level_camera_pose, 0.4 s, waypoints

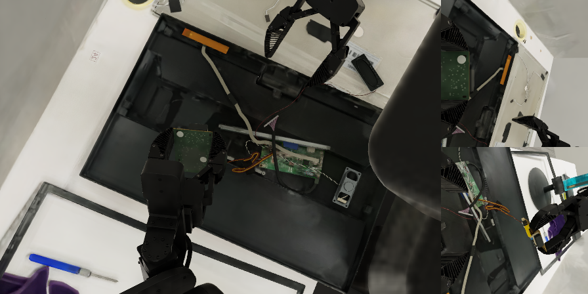R 114 861 288, -51 54 -67, -75 10 65, 79. L -44 848 171, 15 54 83, 99 -10 -12, 63. Camera 980, 0 98 18, 100 0 0
R529715322449554433425510565079 L489712293515554583599490488063

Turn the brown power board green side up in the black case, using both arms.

R548720326467585459434511575080 L486722288496582557599496513022
